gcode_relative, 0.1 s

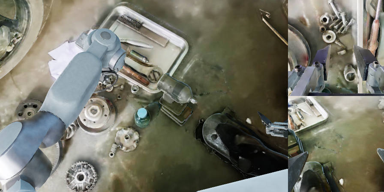R 297 -341 239, 79 20 -58, 25 -97 1, 101. L 537 87 73, 9 -1 -100, 65 -75 7, 34. Camera 112 71 1203, 29 -7 -96, -22 -97 0

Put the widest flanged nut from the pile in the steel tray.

T2 G91 G1 X-2.2 Y0.8 Z-9.1 A0.4 B0.2 C0.0 S35.3
